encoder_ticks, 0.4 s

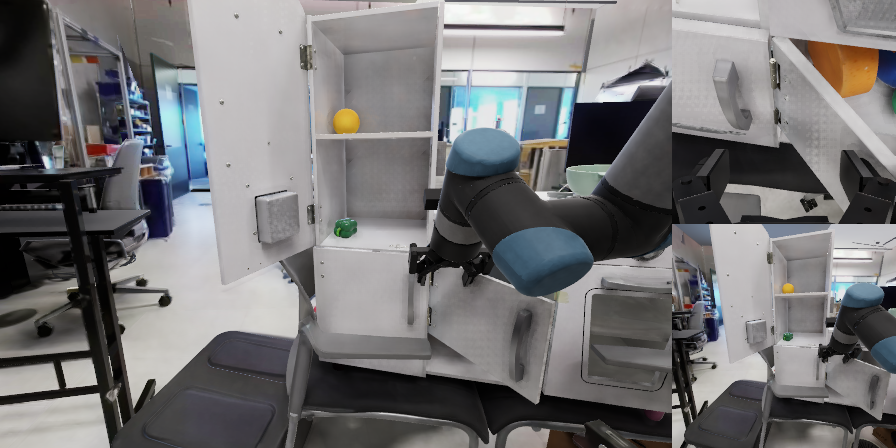R joints -183 -46 110 -187 -102 18, 686 50 160, 52 -23 -82, -41 -91 0, 69. Camera 212 401 415, 92 -29 -25, -30 -95 -3
-31,1524,3299,-80,887,2248,69

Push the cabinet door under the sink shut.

-66,1514,3317,-97,907,2219,69
